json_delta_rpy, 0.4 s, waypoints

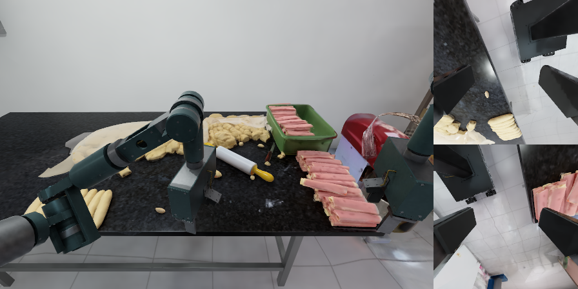R 413 -365 212, 0 -1 -100, 95 -32 0, 80. L 428 52 180, 0 1 -100, -96 29 0, 80. Base. Camera 100 0 601, 83 2 -55, 2 -100 0

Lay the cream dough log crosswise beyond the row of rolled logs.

{"right": {"position": {"x": 0.1, "y": -0.1, "z": 0.0}}, "left": {"position": {"x": 0.1, "y": 0.0, "z": 0.0}, "rotation": {"roll": -0.1, "pitch": 0.0, "yaw": 0.1}}, "base": {"forward": 20.5, "left": 0.0, "turn_left": 0.0}}
